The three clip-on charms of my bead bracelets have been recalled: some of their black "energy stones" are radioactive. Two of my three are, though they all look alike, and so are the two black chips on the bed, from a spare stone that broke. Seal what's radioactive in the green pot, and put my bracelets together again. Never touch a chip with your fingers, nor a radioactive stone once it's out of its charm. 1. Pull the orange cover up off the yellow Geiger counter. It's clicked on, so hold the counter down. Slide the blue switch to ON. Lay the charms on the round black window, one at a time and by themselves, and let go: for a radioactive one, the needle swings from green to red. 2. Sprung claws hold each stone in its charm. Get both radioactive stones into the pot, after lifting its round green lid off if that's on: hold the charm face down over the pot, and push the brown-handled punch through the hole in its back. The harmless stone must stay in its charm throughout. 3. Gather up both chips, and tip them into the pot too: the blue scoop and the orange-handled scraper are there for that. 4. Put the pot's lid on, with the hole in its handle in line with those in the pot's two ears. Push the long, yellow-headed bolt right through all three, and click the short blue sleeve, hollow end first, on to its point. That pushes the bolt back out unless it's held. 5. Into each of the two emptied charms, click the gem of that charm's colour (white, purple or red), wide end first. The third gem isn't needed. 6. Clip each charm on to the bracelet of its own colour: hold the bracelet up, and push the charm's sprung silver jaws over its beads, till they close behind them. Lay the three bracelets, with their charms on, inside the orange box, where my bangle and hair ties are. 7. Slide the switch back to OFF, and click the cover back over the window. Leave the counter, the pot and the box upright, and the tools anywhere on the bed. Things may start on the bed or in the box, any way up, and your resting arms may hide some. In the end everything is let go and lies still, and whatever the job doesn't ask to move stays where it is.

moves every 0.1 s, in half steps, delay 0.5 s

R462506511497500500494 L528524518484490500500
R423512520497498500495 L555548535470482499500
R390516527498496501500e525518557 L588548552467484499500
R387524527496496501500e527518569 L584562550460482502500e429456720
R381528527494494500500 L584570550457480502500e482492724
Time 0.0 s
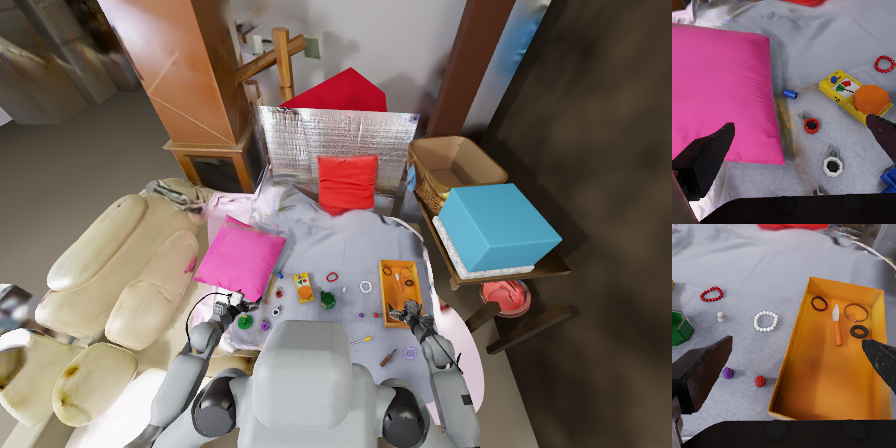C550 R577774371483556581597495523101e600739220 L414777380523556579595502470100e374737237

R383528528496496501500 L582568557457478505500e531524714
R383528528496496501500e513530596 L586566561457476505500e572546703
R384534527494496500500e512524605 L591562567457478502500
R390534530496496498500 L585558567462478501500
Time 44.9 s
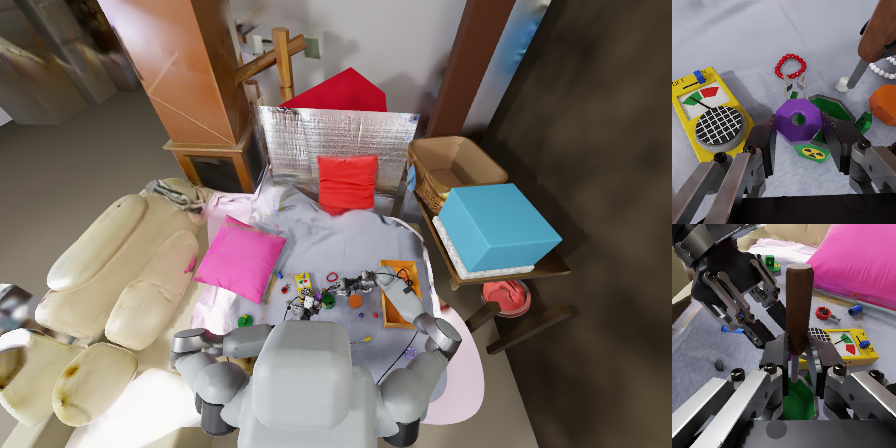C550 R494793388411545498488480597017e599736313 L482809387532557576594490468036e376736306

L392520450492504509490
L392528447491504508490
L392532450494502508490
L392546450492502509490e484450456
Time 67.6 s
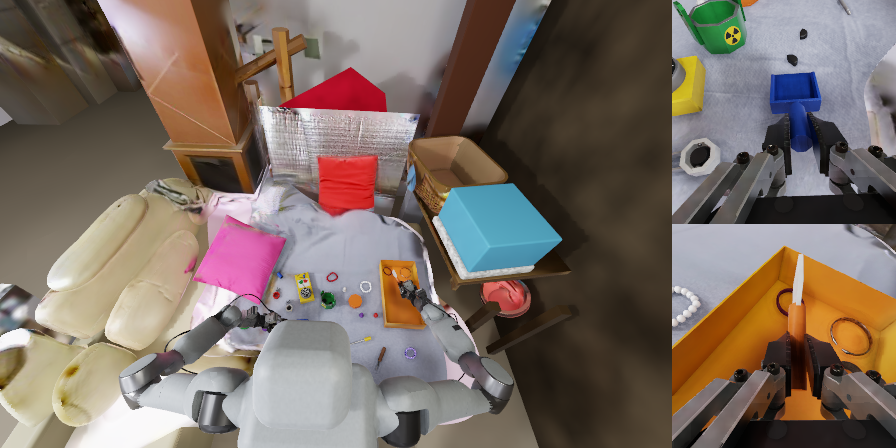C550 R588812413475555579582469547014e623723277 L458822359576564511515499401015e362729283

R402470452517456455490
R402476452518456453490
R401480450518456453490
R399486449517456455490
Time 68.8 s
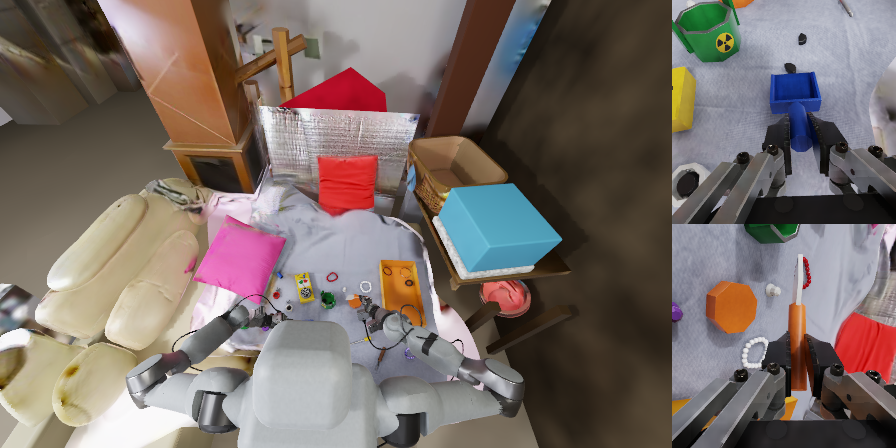C550 R532800383465560571454422543014e624718278 L461823359577563510514499401015e364732283

R401538447514456454490
R423554458512464464490e445558544
R444560471509474474490e452552524
R479558481503490485490
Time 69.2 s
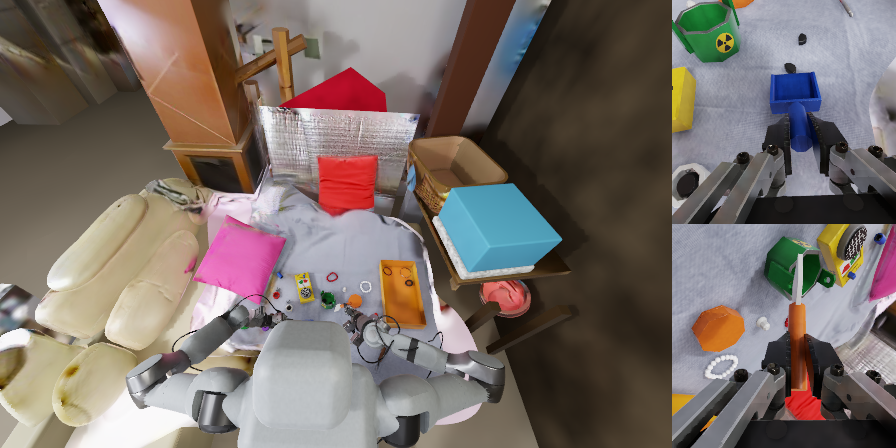C550 R514803373466565568420442515014e618726288 L461823359577563510514499401015e364732283

R491542489
R502522499
R502510499
hold
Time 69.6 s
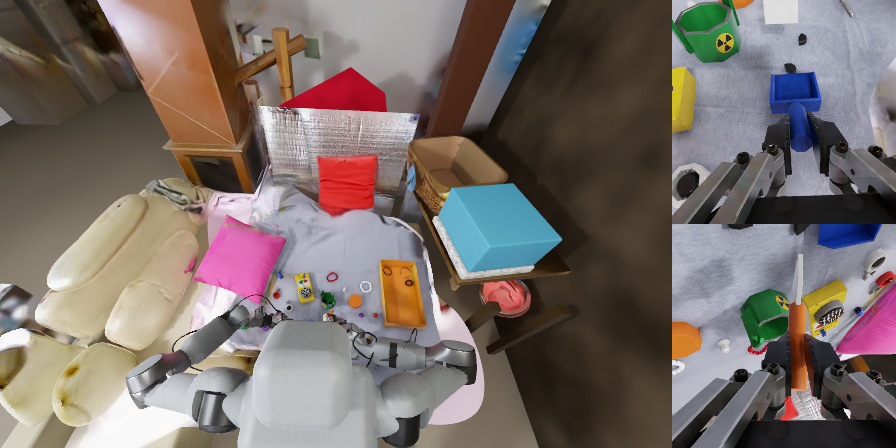C550 R498812366466567566407465488014e609736298 L462823359577563510514499401015e364732283

hold
hold
R495508497500496494490 L500510500
R492516496501492489490 L500518500501502502490
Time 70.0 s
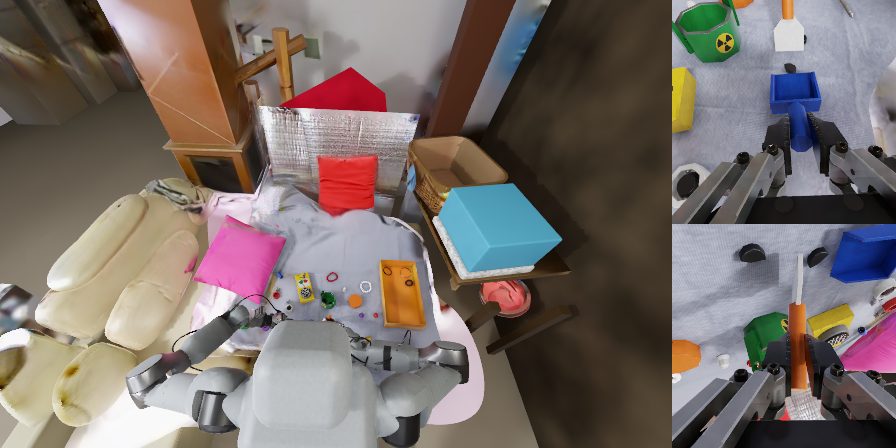C550 R498817365467568566406467487014e606740299 L462823359577563510514499401015e364733284

R490516498501494492490 L497522500
R494512502 L497518500
R484508500 L497510503
R472504498 L497504503
R465500496 L496504501
R468500496 L497504500
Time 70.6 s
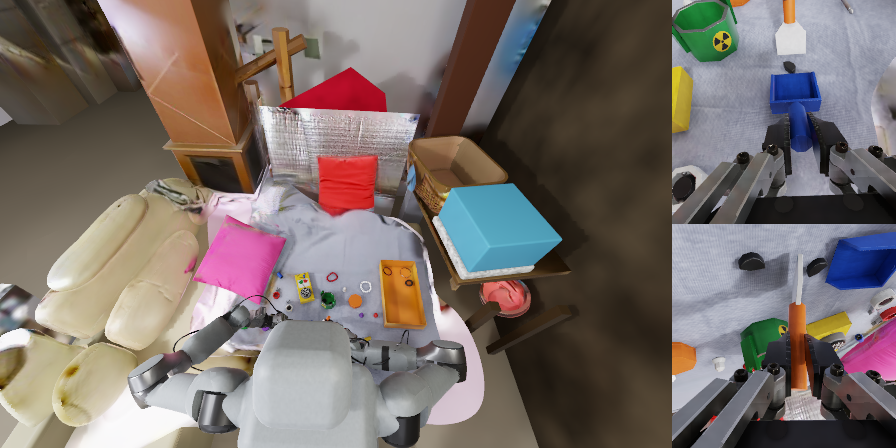C550 R496819364468569565406472483014e604741300 L462826358577564510513500401015e365734284

R468500496 L497502500
R468498496 L497502500
R468498496 L497502500
R468496496 L497504500
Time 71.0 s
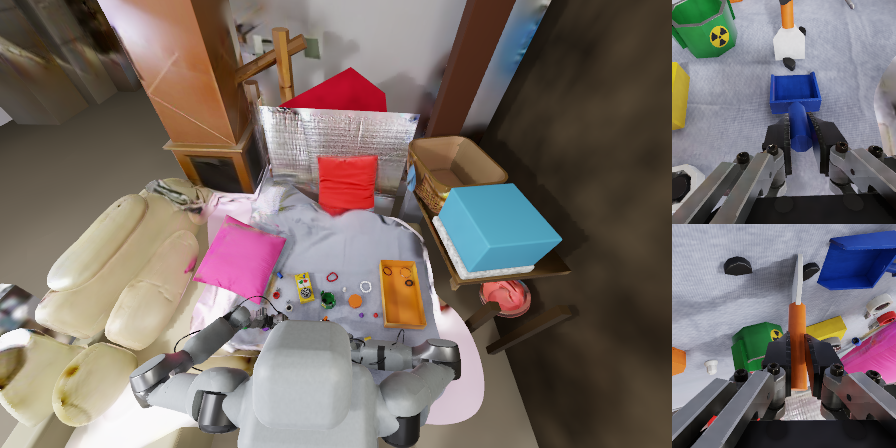C550 R491820364468569565405472483014e600743302 L462826359577563510513500401015e365734284

R480498498 L497504500
R493500498
hold
hold
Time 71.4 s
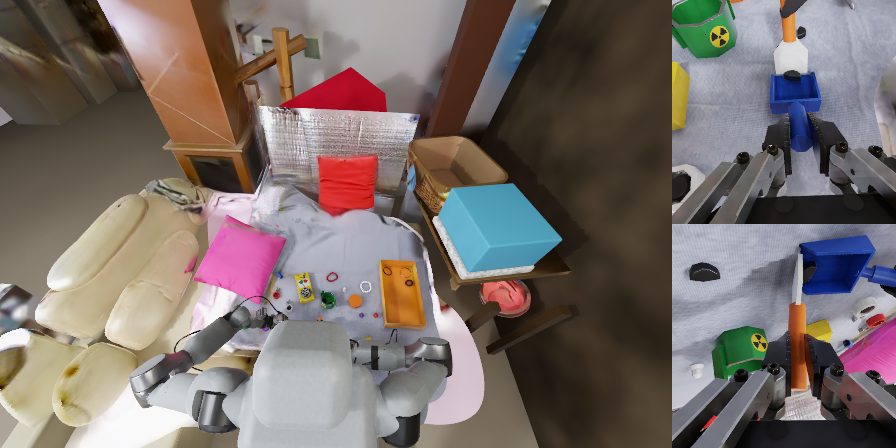C550 R485819363468569565405472483014e596747304 L462826359577563510513500401015e365734284

hold
hold
hold
hold
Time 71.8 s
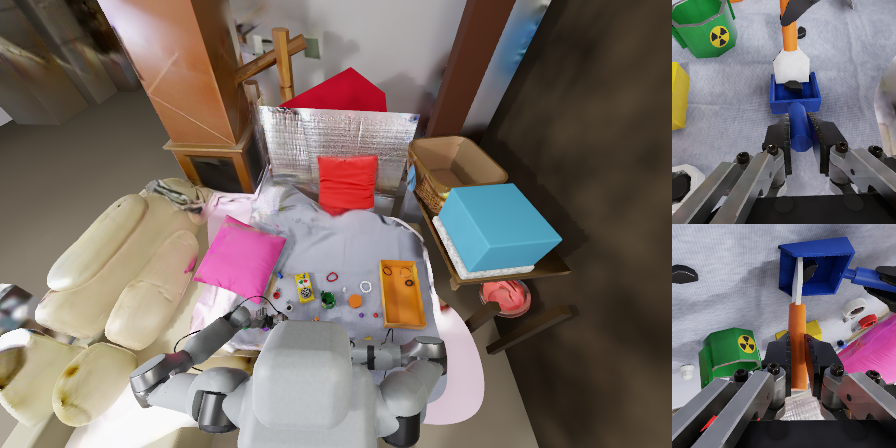C550 R483819362468569565405472483014e595747305 L462827359577563510513500401015e366735284

R524478503 L490500501501500486490
R545454507 L483498499502500472490
R566450504 L477496498501500470490
R569452502 L479490500502498472490
R587474495 L529480497500498497490
R594488494 L573480488497500524490
R587510495 L614452483499504524490
R571524495e541466447 L612450481501506523490
R537530495e519492466 L569476486502504512490
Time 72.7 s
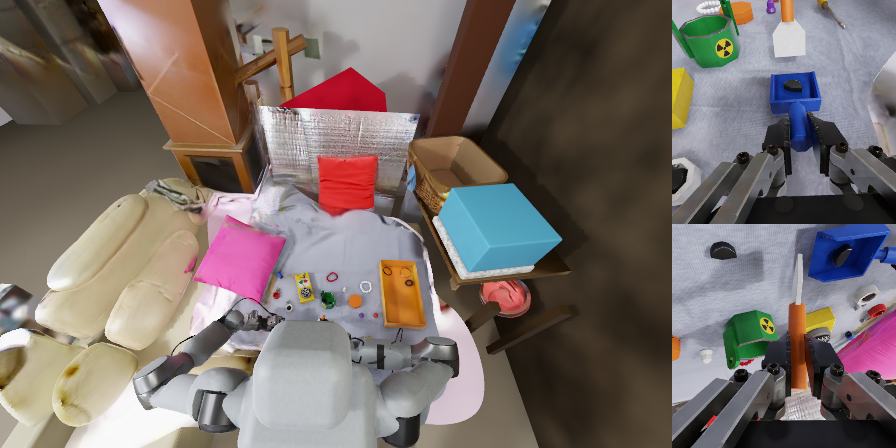C550 R495812362469570565405473484014e604739301 L459825358588546511512500401015e367737283

R517532499 L536496493e513520500
R498516501 L505512496e509514495
R498506501
L504492502
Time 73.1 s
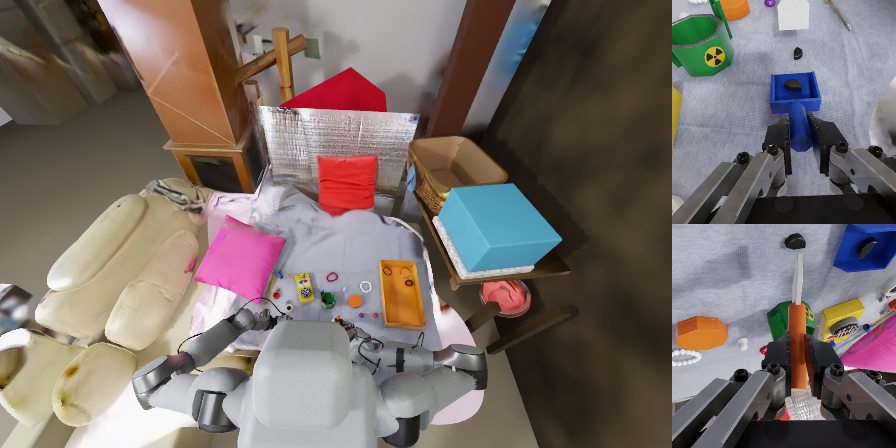C550 R511812361467569565406472483014e615730292 L473824356576564510514499401015e367737283

R496498501 L506490500
L506492500
L506492500
L506492500
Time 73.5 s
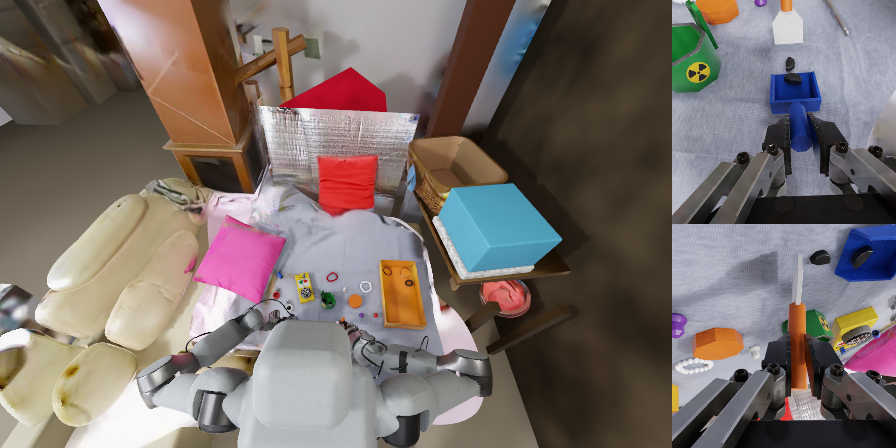C550 R514817361469569565405473484014e617730289 L477824355576564510514500401015e368738284

L506492500
L506492500
L506492500
L503494500
L503494500
L503496500
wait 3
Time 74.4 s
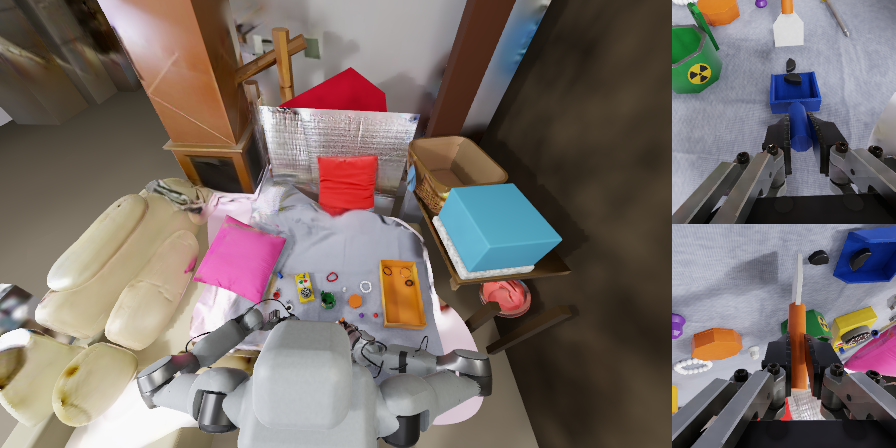C550 R514817361468569565405472483014e617730289 L477824355576564510513500401015e368739284

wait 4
R496510498 L500510500
R490522498 L500518500500502500490
R493522498 L499522498
R495518497 L497520500
R485508497 L497512500
R473504496 L497508500
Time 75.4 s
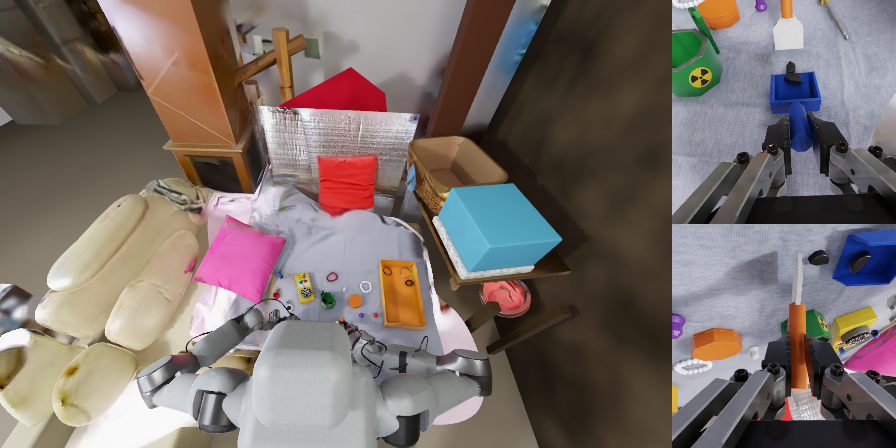C550 R513817361468569565405472483014e616730289 L478823355577563510513500401015e369739284

R469500495 L498504501
R469502495 L498504501
R469500495
R469500495 L499504498
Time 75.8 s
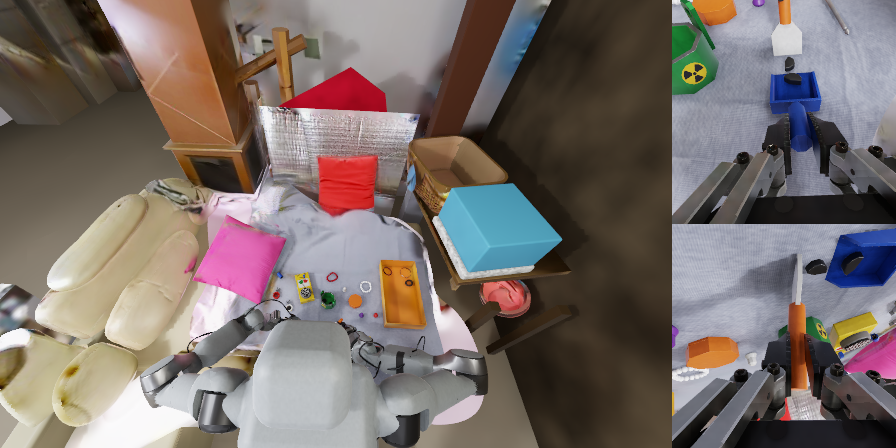C550 R511820361468569565405472483014e614733291 L478826355577563510512500401015e370740285

R471498496
R469498495
R482498497
R495502497
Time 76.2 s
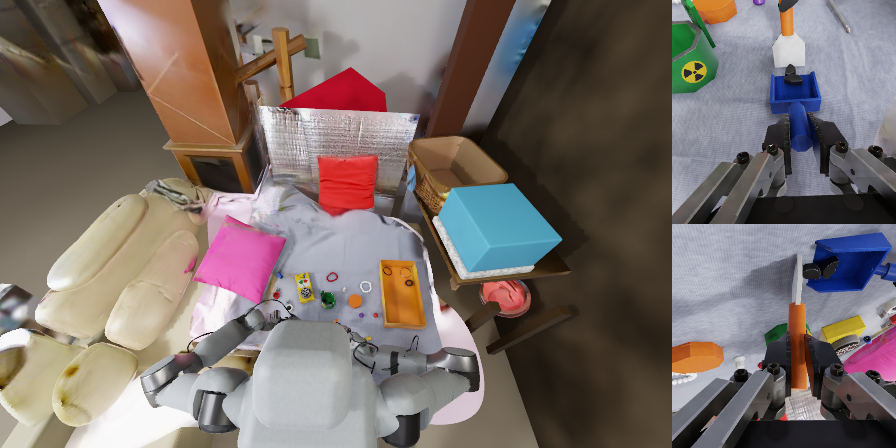C550 R504820360468569565405472483014e610737293 L478826355577563510512500401015e370740285

R504502499
R504502499
R504502499
R504502499
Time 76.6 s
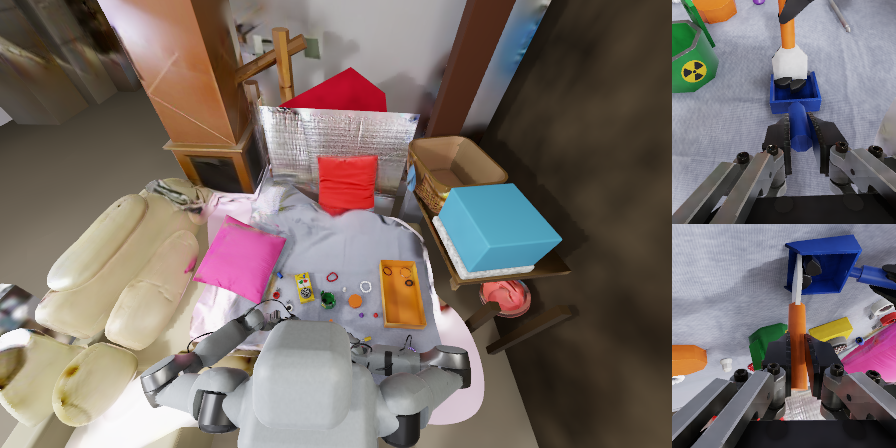C550 R498819359468569565406471483014e607740295 L478826355577563510512500401015e370740285

R503502500
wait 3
R524478501 L492498499503500487490
R546456505 L483498499504500473490
R531454503476510509490 L477496498501498470490
R499458498456518519490 L476492502501498473490
R485460507451520523490 L460468523501492483490
R489476509448522523490 L436450546502484496490
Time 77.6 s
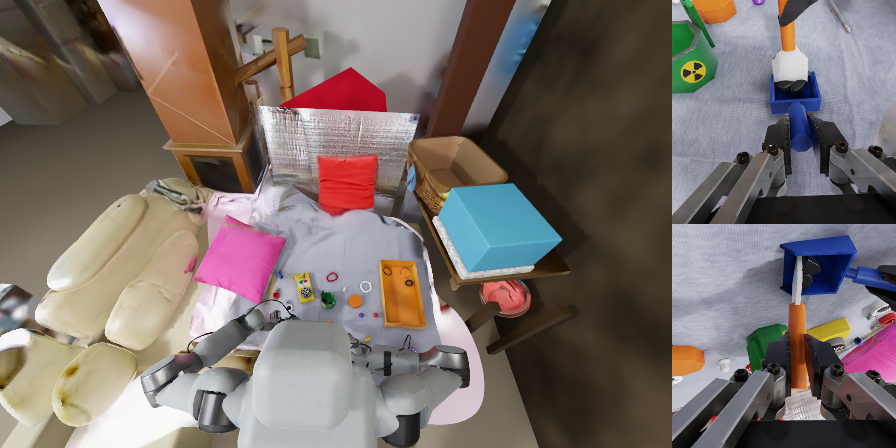C550 R500818359468569565405472483014e608739295 L478826355579560510512501401015e370741284

R493490511447524521490 L447434573503476500490
R492496512447524521490 L474430587502470499490
R493502511447524521490e482518515 L517440588502468496490
R496508511444524521490e478522514 L543456589502468496490
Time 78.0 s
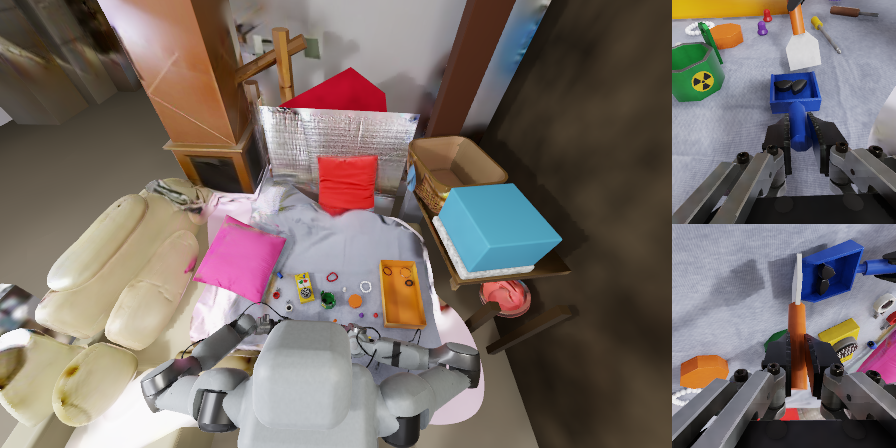C550 R503812355466582545408461503014e611734296 L473824355589545512514499401015e369740281

R495516507443524522490 L563476557502478496490e531546500
R498520507443524519490 L564490532502488496490e534546500
R497524505443524519490 L537496513502494496490
R495526507443524519490 L514494504
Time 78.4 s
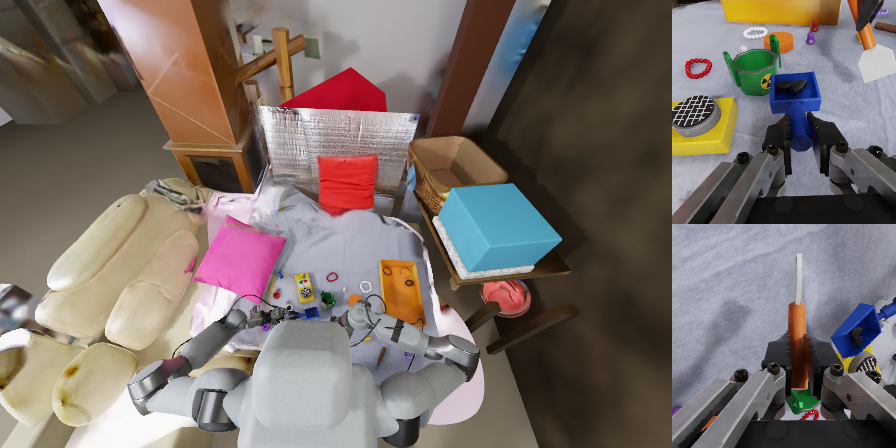C550 R500811354457589515418455535014e609734300 L465813373583546531535500406015e367737280

R500534506443526519490 L501494502
R497540503441526521490 L503492503
R500550500449522517490 L503492503
R500554503456518513490 L501494502
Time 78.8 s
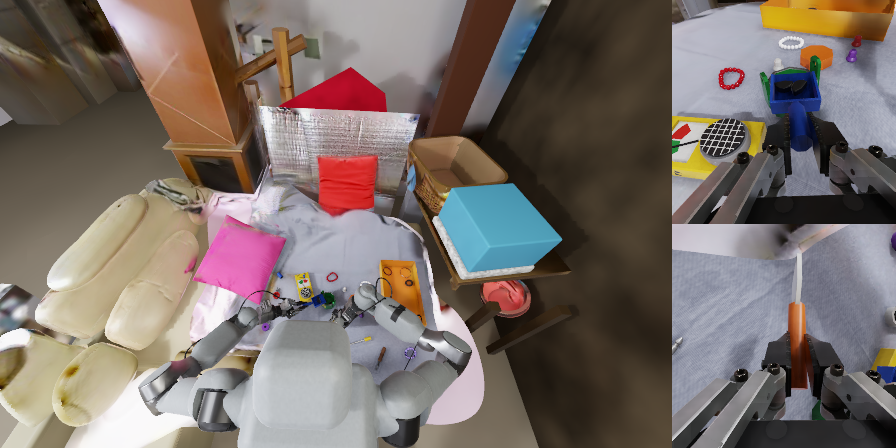C550 R497814352444581485432464564014e603739304 L476812381580544541546500411015e371743280

R501560504475512508490e461512525 L501494502
R504566507493506501490e471502524 L501494502
R507550502 L501494502
R500530503 L501494502
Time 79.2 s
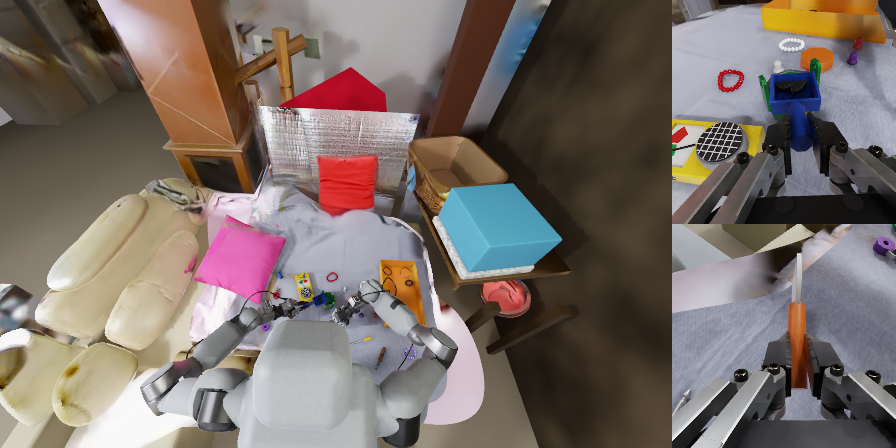C550 R496820351429562466447486584014e595744308 L476812381580544541546500411015e371744280

R498514504500500500518 L501496502
R500506503500502500518
R498500501500500500516
R500500500500500500505
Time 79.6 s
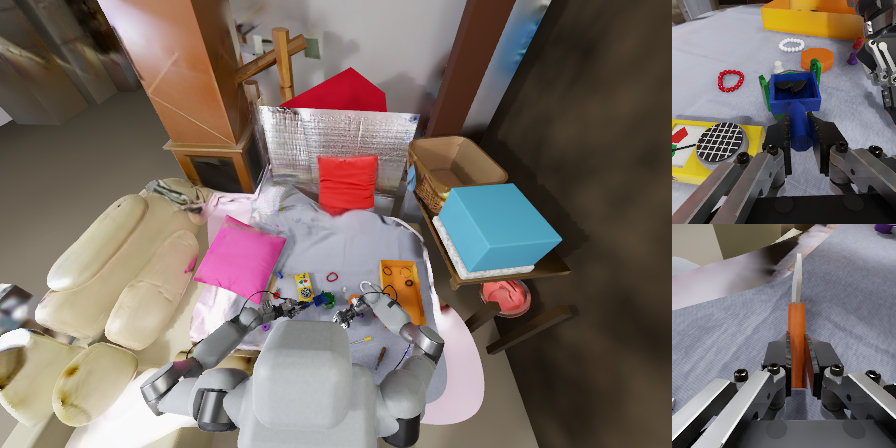C550 R496831351426556463452494587014e588748311 L476811381580543541546500411015e371744280

hold
hold
hold
hold
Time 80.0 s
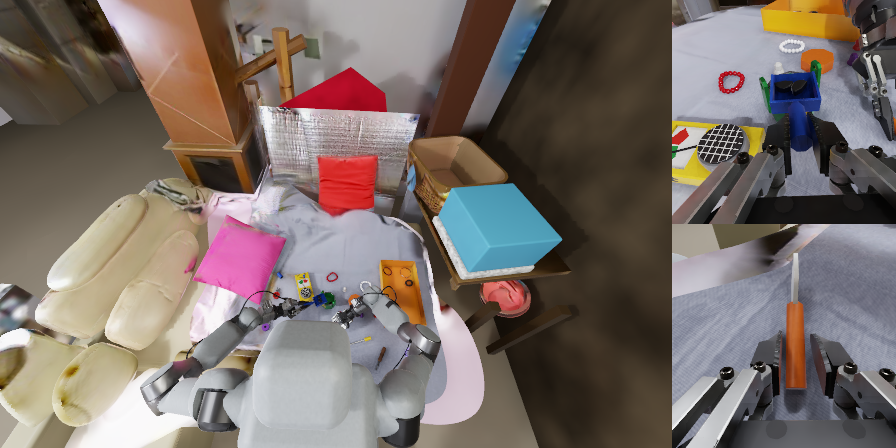C550 R496833352426556463452494587030e586748312 L476811381580543541546500411015e371744280

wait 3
L504498502492500515490
L509498505485500528490
L519482510487502532490
L519486507486502530490
L519482507488502526490
L518478509489502525490
L518478509491502523490
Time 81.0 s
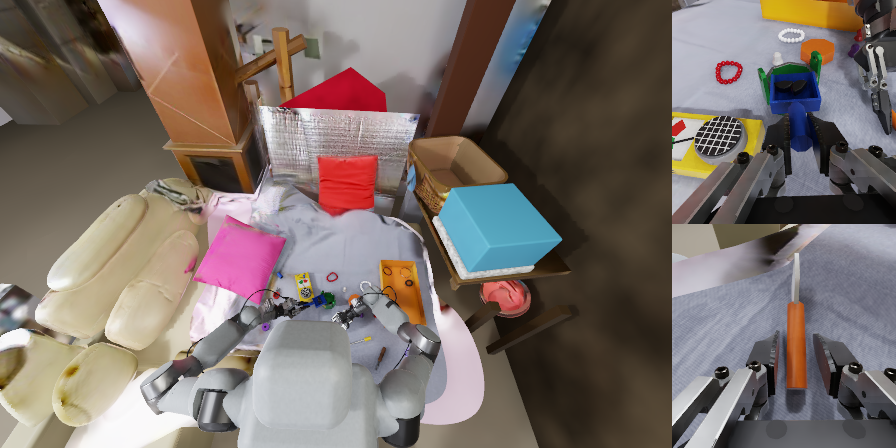C550 R496833352426556463452494587031e586748312 L476812381575554539546499411015e371743283

L519478507490502522490
L519480507488502523490e481376633
L506484510490502529490
L500488513490502535490e523306664
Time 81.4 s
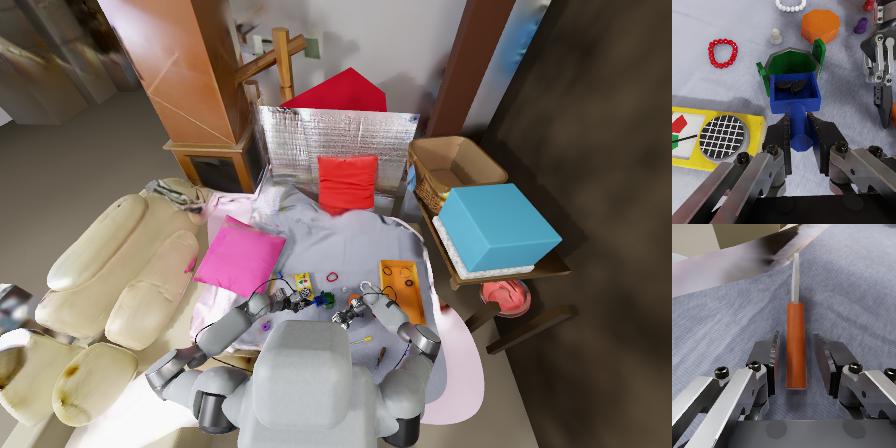C550 R496833352426556463452494587031e586748312 L478810383562572531546499411015e372740294

L499488514488504539490e560300658
L500484521489504540490e595302647
L492482531491502539490e618316618
L485490528498502525490
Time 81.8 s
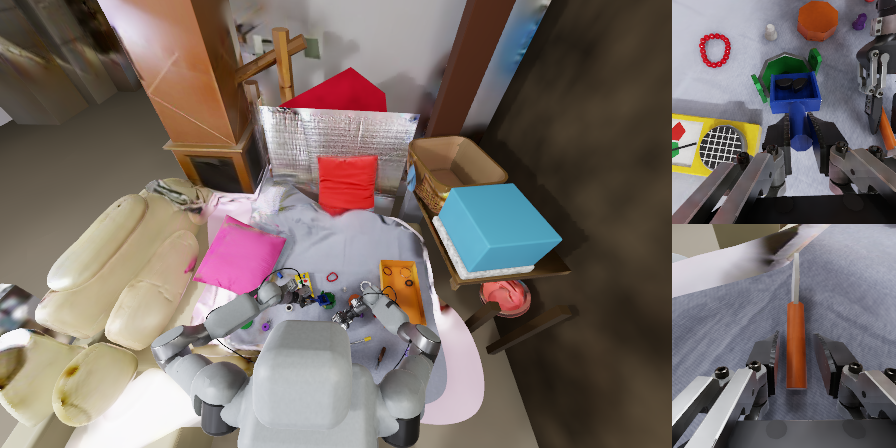C550 R496833352426556463452494587031e586748312 L484805383552582525546497411015e375724314

L481498521502500512490
L485506504
L493504501
L494504502
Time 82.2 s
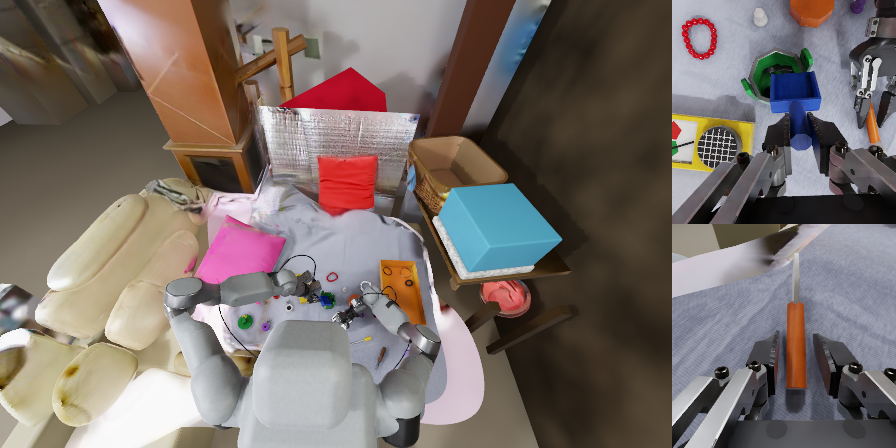C550 R496833352426556463452494587031e586748312 L488802383533593514545497411015e385695338

L494504502
L496502501
L497502503
hold
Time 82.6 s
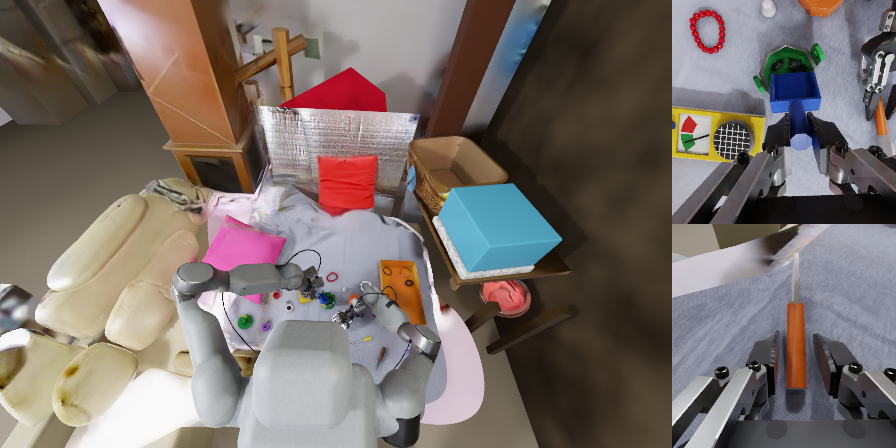C550 R496833352426556463452494587031e586748312 L486801386529595514545499411015e392685343

hold
hold
hold
L489486491
L480472483502500499490
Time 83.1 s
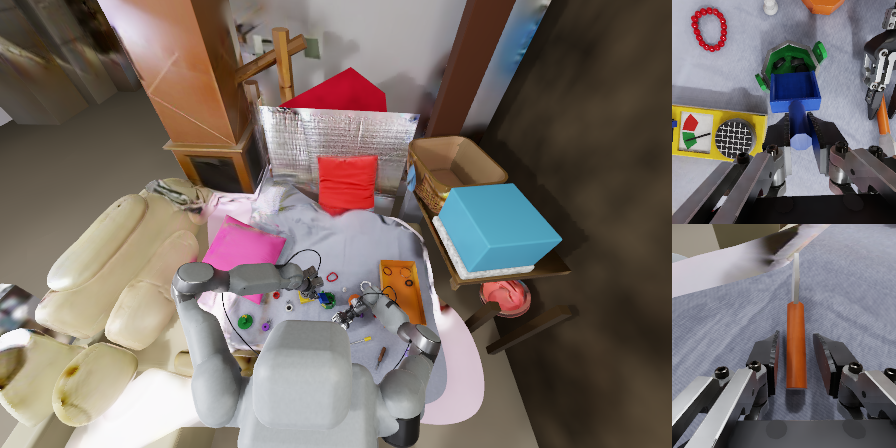C550 R496833352426556463452494587031e586748312 L486802386529595515546500411015e392685343

L472468476503500495490
L467474470503500495490e468452472
L481488477e488458486
L492494491
hold
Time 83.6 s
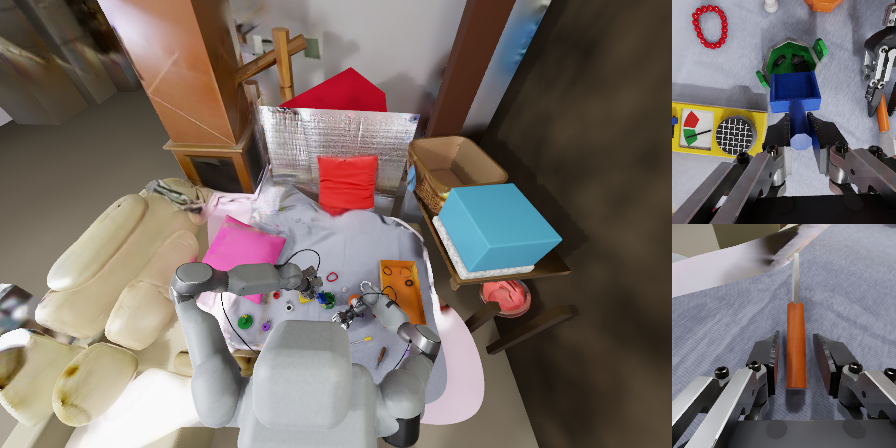C550 R496833352426556463452494587031e586748312 L484799385529595515546500411015e390683342

hold
hold
hold
hold
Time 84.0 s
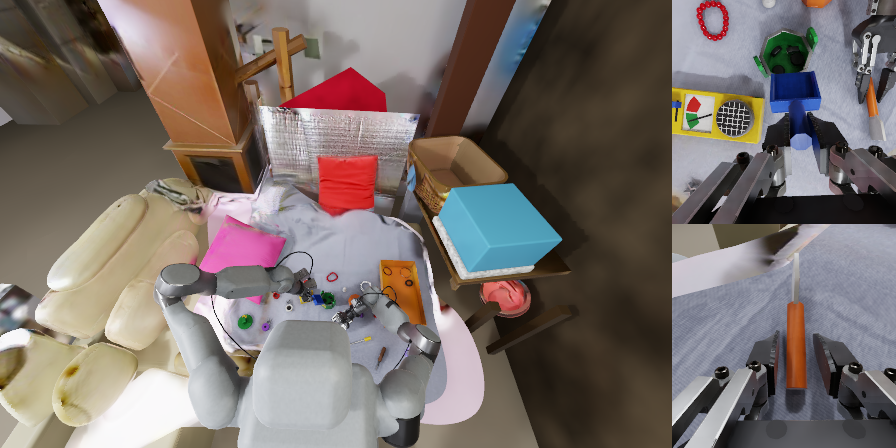C550 R496833352426556463452494587031e586748312 L479797381531594516546500411015e384678337

hold
R505486503 L481512484509500482490
R514472507 L461526470519500466490
R519464510 L438558442516498460490
R516460513 L443570435515498456490
R509474508e519472513 L441582440513496460490
R503490503e511474517 L439588447514496464490
R504502499 L450582459511498473490
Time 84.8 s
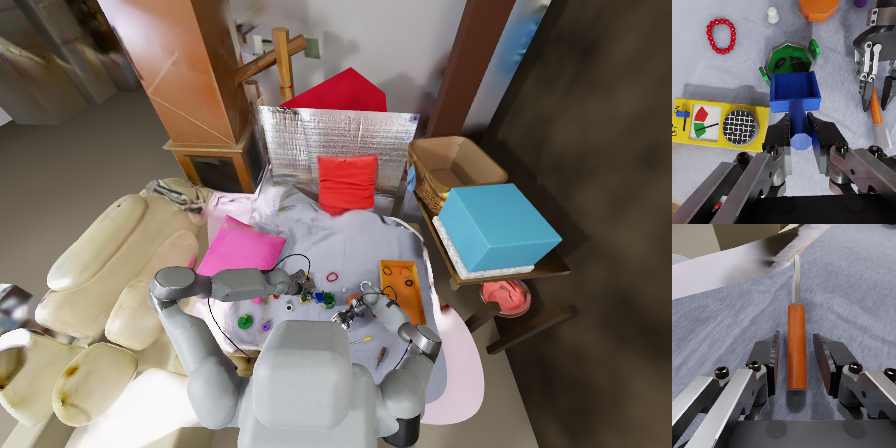C550 R497831352426556463452494587031e588747312 L476797381543587525546503411015e378682331

L453580469506498482490
L473572483504498492490
L485574492e516552510
Re505484512 L495554497e512540505
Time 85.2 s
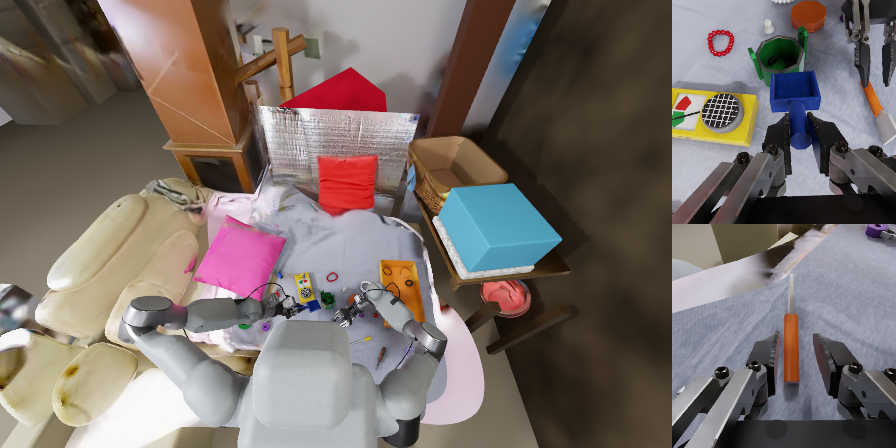C550 R499825354425556463452494588031e591744313 L468809371568565536546501411015e365693316

Re504480515 L496536501
R504502499 L498518501500500500519
R504502499 L497508500500500500519
L496502501500500500517
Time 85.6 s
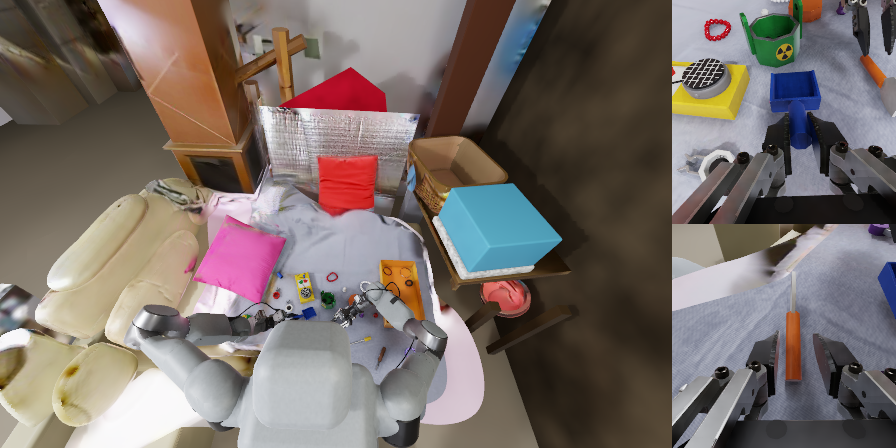C550 R499826354426556463452494587031e591742314 L463823367572557538547500412015e365702315

L497502500498500501507
hold
hold
hold
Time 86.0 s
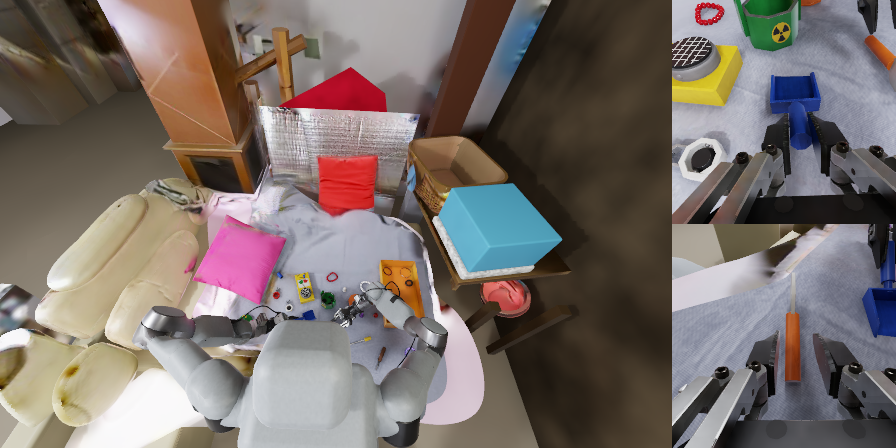C550 R499826353426556463452494587031e592740316 L463827367572557538547500412026e367707316

hold
hold
hold
hold
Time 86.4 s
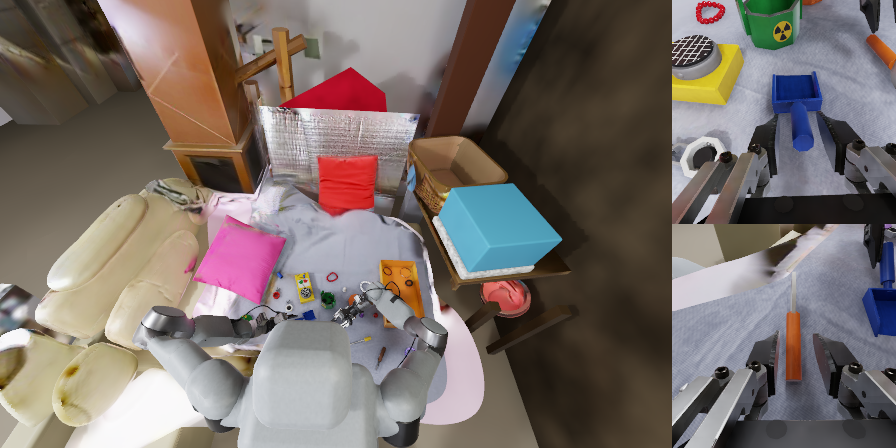C550 R499826353426556463452494587031e592740316 L462828367572558538547500412031e366706315

hold
L486472493
L474444488
L450436493498502507511
L433444499493504516511
L414454507492502522508
L407462508491502523500e467466418
L399474507489502525500e474480423
L398474513492502525500
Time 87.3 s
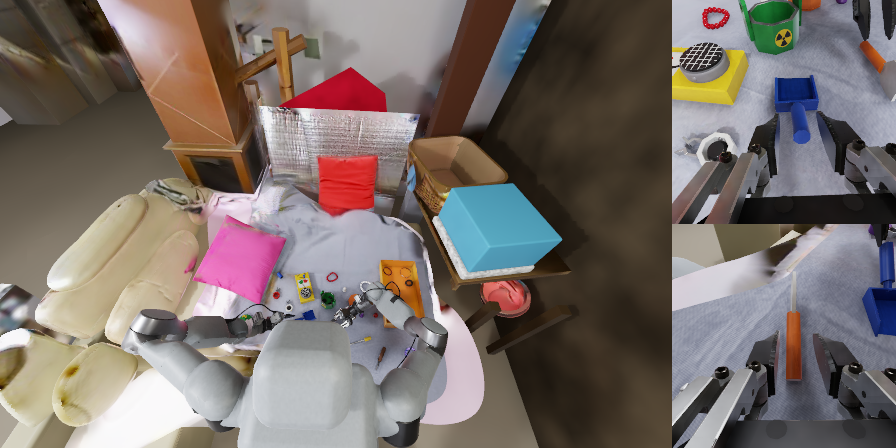C550 R499826353426556463452494587031e592740316 L457820365571560536546499411033e362700309

L395482512491504526500
L393488512489504527500
L391494513492502528500
L391498513492502528500
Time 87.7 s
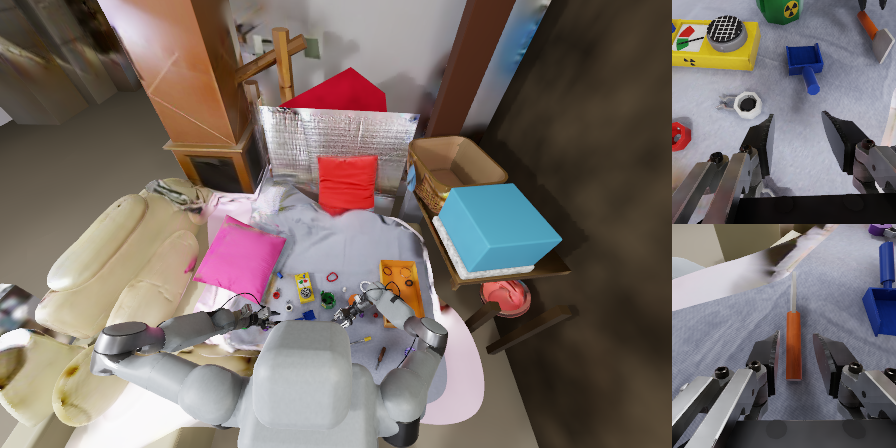C550 R499826353426556463452494587031e592740316 L437814364560575529544499410039e355692295

L391508508489502527500
L394514511491502526500
L416524508491502521500
L434530506493502516500e504512517
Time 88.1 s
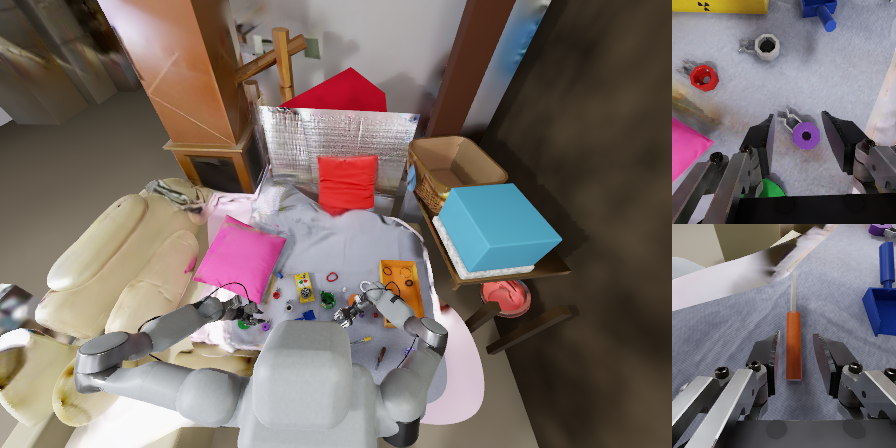C550 R499826353426556463452494587031e592740316 L416812365545587520540500409039e353689288

L464522501498500510500e501514507
L489510499
hold
hold
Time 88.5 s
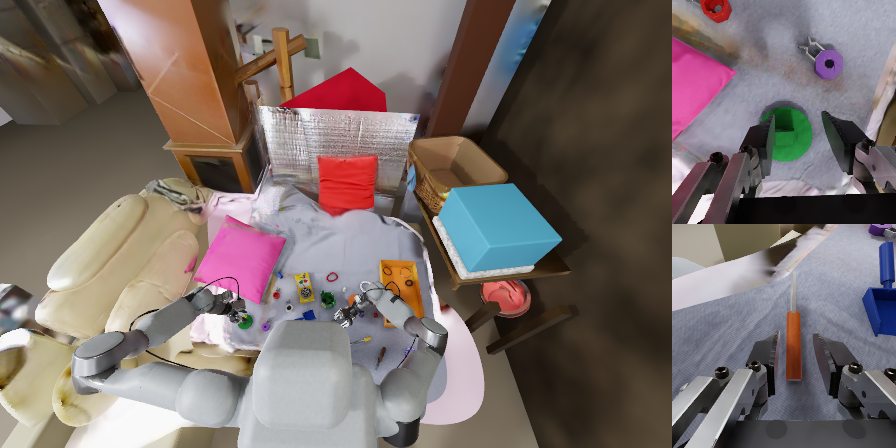C550 R499826353426556463452494587031e592740316 L397814366529595513538500408039e353689288

hold
hold
L503524500
L505546503
